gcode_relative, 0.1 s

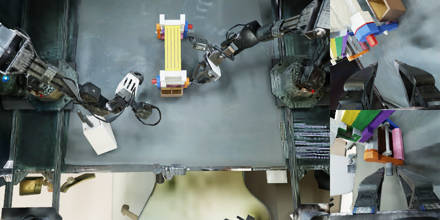R -4 -70 52, -49 72 -50, 71 0 -70, 22. L 2 125 85, 59 -40 -70, -53 45 -71, 34. Camera -291 28 1039, 18 1 -98, -1 -100 -1

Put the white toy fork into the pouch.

T1 G91 G1 X2.6 Y-4.2 Z2.2 A0.0 B0.0 C0.2 S22.6
T2 G91 G1 X-2.4 Y5.2 Z14.9 A-0.6 B3.5 C-2.5 S35.0
